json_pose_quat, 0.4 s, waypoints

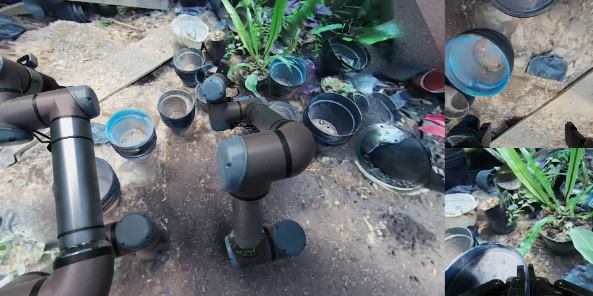R 672 -7 233, 76 -9 -64, -28 -94 -21, 6. L 369 468 443, 48 -1 -88, -1 100 -2, 87. Camera -131 -17 1088, 46 0 -89, 3 -100 2
{"right": {"position": [0.672, -0.007, 0.233], "rotation": [0.036, -0.888, 0.176, -0.424], "gripper": 0.006}, "left": {"position": [0.369, 0.468, 0.443], "rotation": [0.245, -0.005, 0.969, -0.007], "gripper": 0.087}}

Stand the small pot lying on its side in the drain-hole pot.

{"right": {"position": [0.682, -0.007, 0.182], "rotation": [0.034, -0.885, 0.185, -0.427], "gripper": 0.000}}
